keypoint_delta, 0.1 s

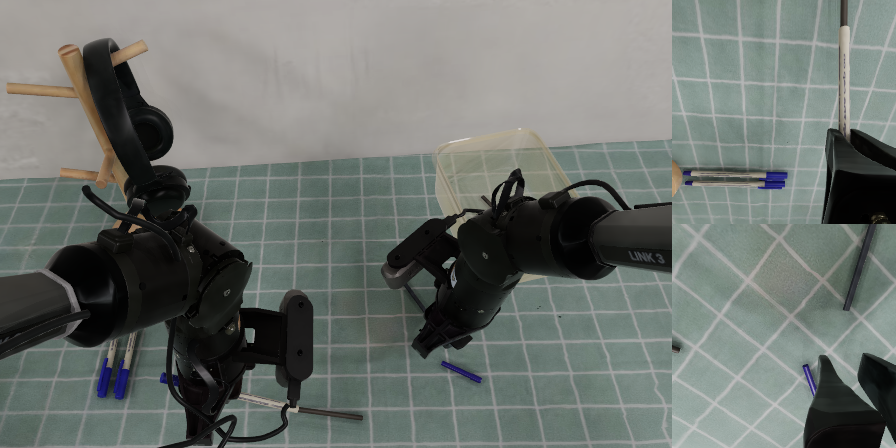R 113 599 290, -8 99 9, 74 0 68, 24. L -136 542 200, -12 99 -3, 0 -3 -100, 8. Camera 641, -3 80 60, 100 4 0

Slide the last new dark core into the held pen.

R487497511513504501527499498 L483490500502501512502500496
